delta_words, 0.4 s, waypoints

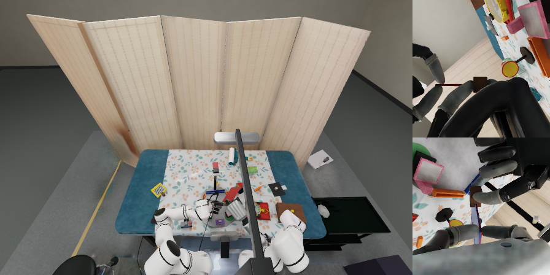R 141 1017 435, -19 61 77, -70 -63 33, 2, tips 3 98 105, -10 108 137, -15 84 77, -31 79 71, -50 84 67. L 109 1069 440, 88 13 45, -34 84 43, 16, tips 24 97 118, 49 112 137, 39 79 81, 55 75 68, 71 79 61. Camera 1216, -1 72 70, 100 1 0

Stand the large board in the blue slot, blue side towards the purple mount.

R right 1 away 1 tipaway 0 close 2 L tipaway 0 open 22t502498504i500508503
